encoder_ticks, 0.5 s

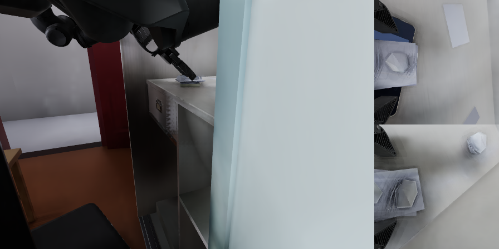R joints 0 -19 -32 -104 -85 61 -76, 382 -521 358, 29 -39 -87, -80 -59 -1, 98. L joints -21 19 -35 -109 47 64 28, 501 11 373, 62 -33 -71, -46 -89 0, 97. Camera -92 -615 483, 63 70 -34, 74 -67 0
2053,1830,1686,862,1081,2743,1182,98,1804,2261,1649,811,2584,2776,2363,97

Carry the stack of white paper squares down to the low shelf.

2067,1820,1705,875,1100,2718,1212,97,1801,2273,1627,831,2584,2742,2360,96
